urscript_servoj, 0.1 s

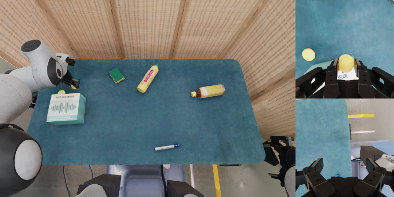R joints -12 -47 -17 -151 -14 105 24, 264 -427 344, 0 -2 -100, -100 -1 0, 85. L joints 11 21 9 -116 -4 136 -17, 569 451 139, 0 1 -100, -10 -100 -1, 30. Camera 242 -3 881, 36 3 -93, 9 -100 1
servoj([-0.2022, -0.8196, -0.3015, -2.6346, -0.2499, 1.8351, 0.4230]) # right
rq_move(0) # right
servoj([0.1839, 0.3608, 0.1600, -2.0165, -0.0714, 2.3797, -0.3039]) # left
rq_move(164) # left

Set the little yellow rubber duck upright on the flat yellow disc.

servoj([0.2268, 0.4028, 0.1826, -1.9521, -0.1000, 2.3420, -0.3003]) # left
rq_move(255) # left
